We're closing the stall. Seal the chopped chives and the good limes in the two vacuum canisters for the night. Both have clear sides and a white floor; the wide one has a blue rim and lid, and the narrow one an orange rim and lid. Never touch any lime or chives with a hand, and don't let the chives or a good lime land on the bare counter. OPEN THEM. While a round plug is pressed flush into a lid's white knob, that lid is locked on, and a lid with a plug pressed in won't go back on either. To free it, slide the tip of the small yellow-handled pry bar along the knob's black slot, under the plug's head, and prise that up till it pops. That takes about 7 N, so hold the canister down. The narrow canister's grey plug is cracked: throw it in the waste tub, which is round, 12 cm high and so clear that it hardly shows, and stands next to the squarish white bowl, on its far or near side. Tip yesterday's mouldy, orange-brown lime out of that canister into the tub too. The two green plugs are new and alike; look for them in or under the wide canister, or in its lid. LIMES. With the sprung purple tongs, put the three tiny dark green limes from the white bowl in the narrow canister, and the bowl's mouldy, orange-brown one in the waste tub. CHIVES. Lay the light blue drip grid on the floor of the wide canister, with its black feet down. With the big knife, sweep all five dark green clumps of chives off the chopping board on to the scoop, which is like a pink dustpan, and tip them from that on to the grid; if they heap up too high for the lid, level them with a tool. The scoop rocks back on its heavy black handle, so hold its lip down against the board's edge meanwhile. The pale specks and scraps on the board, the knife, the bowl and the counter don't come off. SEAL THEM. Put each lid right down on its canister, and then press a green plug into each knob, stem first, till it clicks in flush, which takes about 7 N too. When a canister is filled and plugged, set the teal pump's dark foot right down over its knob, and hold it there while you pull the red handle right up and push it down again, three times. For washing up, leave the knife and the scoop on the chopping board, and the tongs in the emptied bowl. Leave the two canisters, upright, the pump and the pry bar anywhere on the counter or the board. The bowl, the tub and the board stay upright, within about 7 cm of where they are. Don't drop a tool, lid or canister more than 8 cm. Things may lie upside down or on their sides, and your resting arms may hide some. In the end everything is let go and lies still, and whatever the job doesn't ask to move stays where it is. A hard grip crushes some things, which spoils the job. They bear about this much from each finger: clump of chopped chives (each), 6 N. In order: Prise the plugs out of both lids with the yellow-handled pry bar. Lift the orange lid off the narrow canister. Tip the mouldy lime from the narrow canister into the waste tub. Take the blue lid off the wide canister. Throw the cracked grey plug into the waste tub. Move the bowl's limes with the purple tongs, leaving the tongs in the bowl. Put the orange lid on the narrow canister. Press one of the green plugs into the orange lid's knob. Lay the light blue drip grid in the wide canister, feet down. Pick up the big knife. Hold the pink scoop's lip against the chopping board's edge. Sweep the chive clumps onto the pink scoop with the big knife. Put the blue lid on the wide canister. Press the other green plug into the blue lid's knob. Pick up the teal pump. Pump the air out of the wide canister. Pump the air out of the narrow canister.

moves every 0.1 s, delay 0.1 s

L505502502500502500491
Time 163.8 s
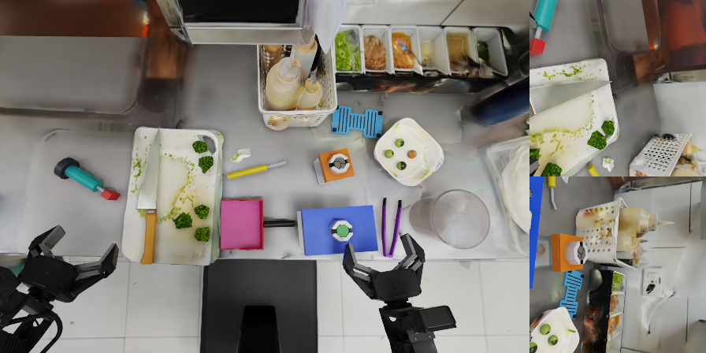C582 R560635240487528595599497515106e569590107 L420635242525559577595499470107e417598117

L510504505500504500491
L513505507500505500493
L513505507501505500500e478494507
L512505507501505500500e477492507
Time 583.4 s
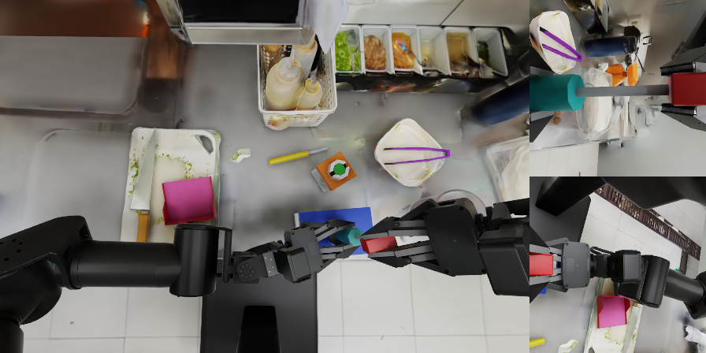C582 R543601236431571483475499597020e633556178 L549631238596515524524500403030e410608222

R501520499 L499503499
R501519499 L499503499
R501517499 L499503499
R501515500 L499503499
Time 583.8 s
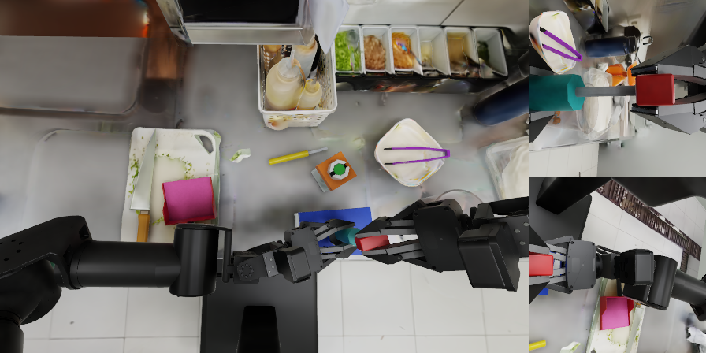C582 R543606236431570483475499597020e633557178 L549631238596515524524500403030e410608222

R501514500 L499503499
R501514499 L499503499
R501511499 L499503499
R501511500 L499503499
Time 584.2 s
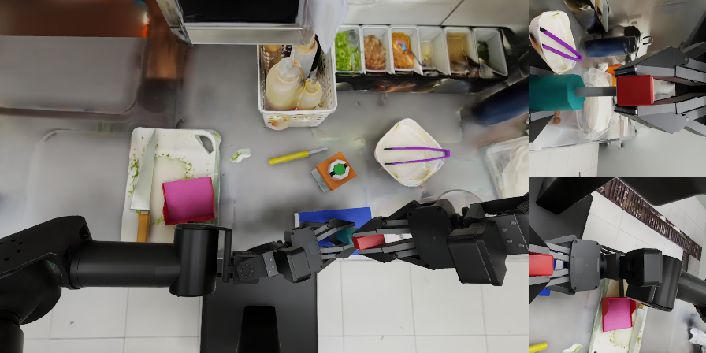C582 R543609236431570483475499597020e633557179 L549631238596515524524500403030e410608222

R501513500 L499503499
R501511499 L499503499
R501508499 L499503499
R501506500 L499503499
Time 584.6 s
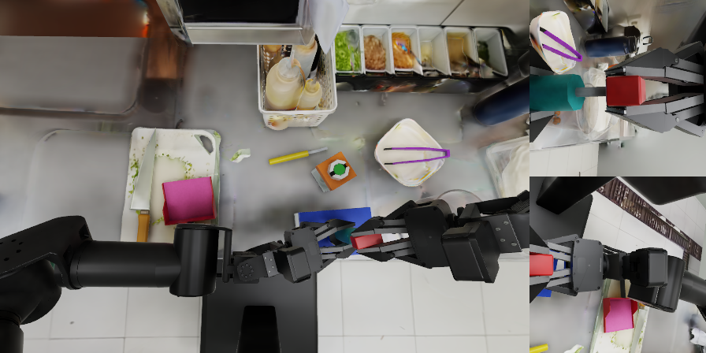C582 R543611236431570483475499597020e633557179 L549631238596515524524500403030e410608222

R501506500 L499503499
R501506500 L499503499
R501505500 L499503499
R501503500 L499503499
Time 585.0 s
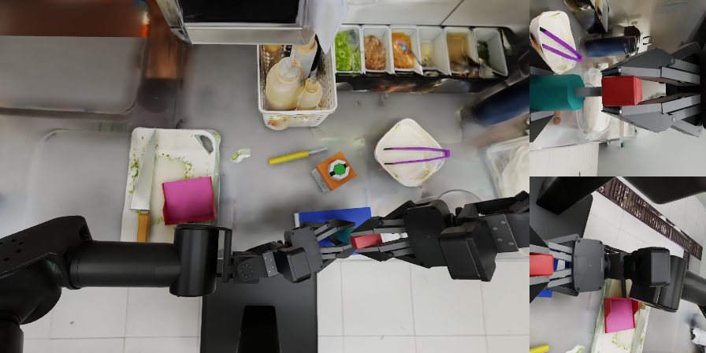C582 R543612236431570483475499597020e633557179 L549631238596515524524500403030e410608222

R501502500 L499503499
R501502500 L499503499
R501502500 L499503499
R501502500 L499503499
R501502500 L499503499
R501502500 L499503499
R501502500 L499503499
R501502500 L499503499
R501502500 L499503499
R501491500 L499503499
R501479500 L499503499
R500469500 L499503500
R500469500 L499503500
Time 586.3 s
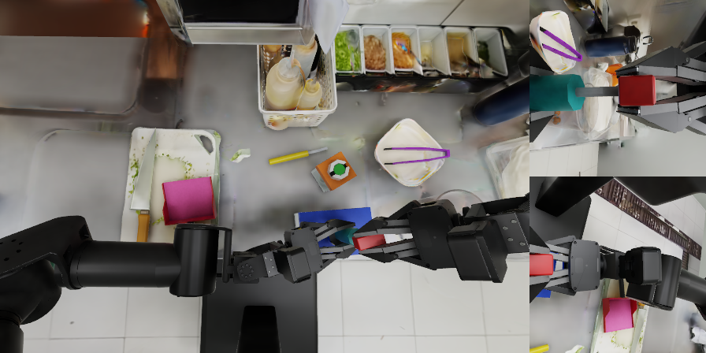C582 R543607236431570482476501597020e633557179 L549631238596515524524500403030e410608222

R500479500 L499503500
R500488500 L499503500
R500494500 L499503500
R500496500 L499503500
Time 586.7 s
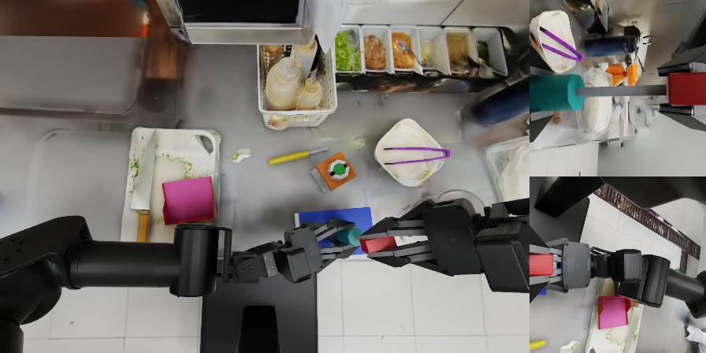C582 R543601236431571483476501597020e633556178 L549631238596515524524500403030e410608222

R500497500 L499503500
R500497500 L499503500
R500498500 L499503500
L499503500
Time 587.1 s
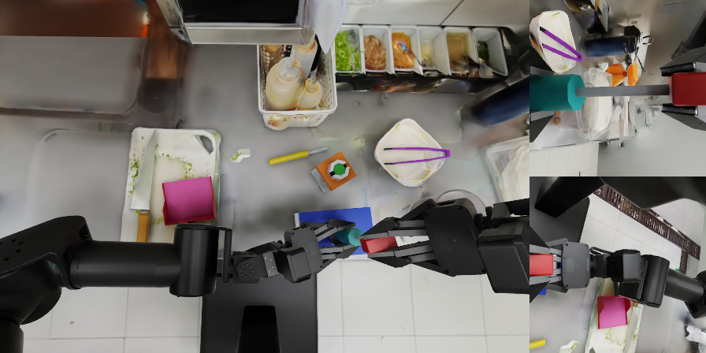C582 R543600236431571483476500597020e633556178 L549631238596515524524499403030e410608222

L499503500
L499503500
L499503500
L499503500
L499503500
L499504500
L499504500
R500510500 L499504500
R500518500 L499504500
R500520499 L499503499
R500520499 L499503499
R501519499 L499503499
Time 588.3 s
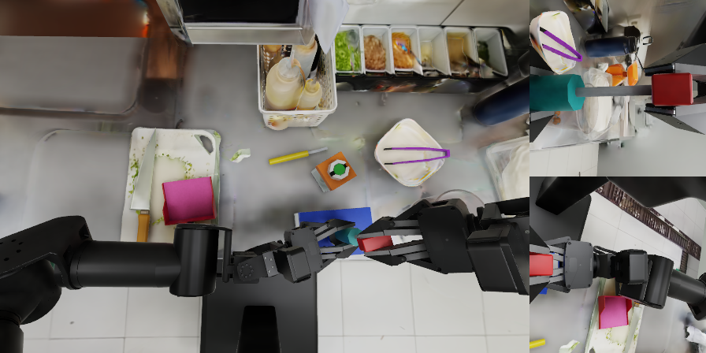C582 R543604236431570483475499597020e633556178 L549631238596515524524500403030e410608222

R501517499 L500503499
R501515499 L500503499
R501514499 L499503499
R501514499 L499503499
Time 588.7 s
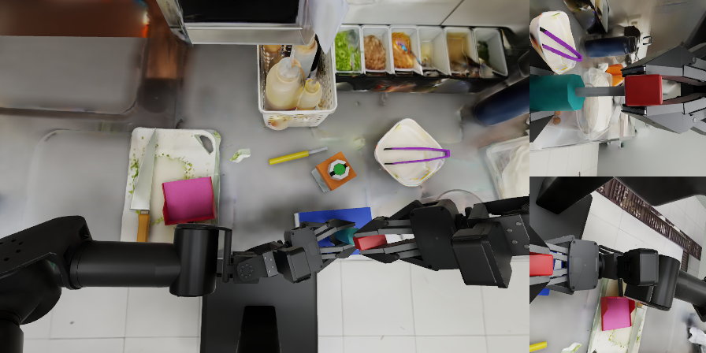C582 R543608236431570483475499597020e633557178 L549631238596515524524500403030e410608222

R501511499 L500503499
R501511499 L500503499
R501512499 L499503499
R501511499 L499503499
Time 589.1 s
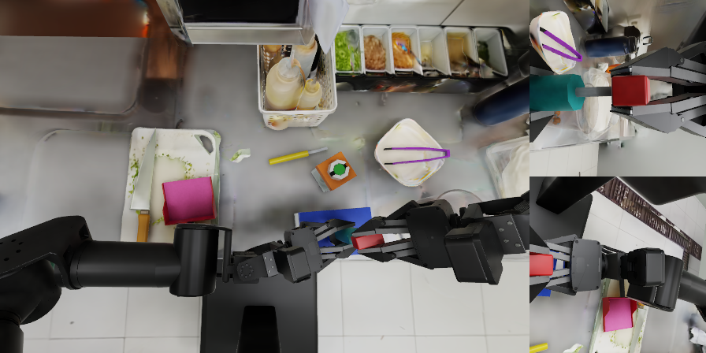C582 R543610236431570483475499597020e633557179 L549631238596515524524500403030e410608222

R501508499 L500503499
R501507499 L500503499
R501506499 L499503499
R501506499 L499503499
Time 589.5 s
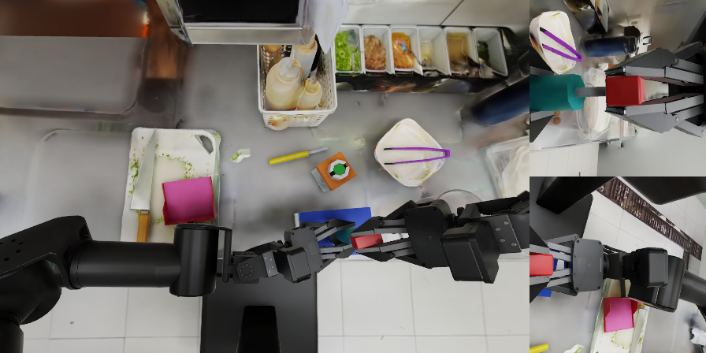C582 R543611236431570483475499597020e633557179 L549631238596515524524500403030e410608222

R501505499 L500503499
R500503500 L500503499
R500503500 L499503499
R501503499 L499503499
R501502499 L500503499
R501502500 L500503499
R501503500 L500503499
R501503499 L499503499
R501502499 L499503499
R501502500 L500503499
R501503500 L500503499
R501503500500500500522 L500503499
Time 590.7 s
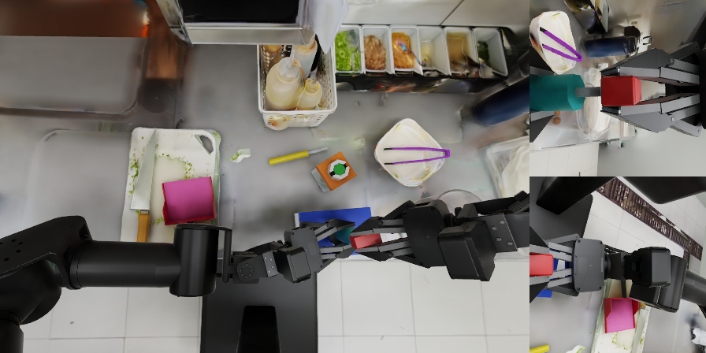C582 R543612236431570483475499597020e633558179 L549631238596515524524500403030e410608222

R501502500500500500522 L499503499
R500500500500500500515 L499503499
L500503499
L500503499
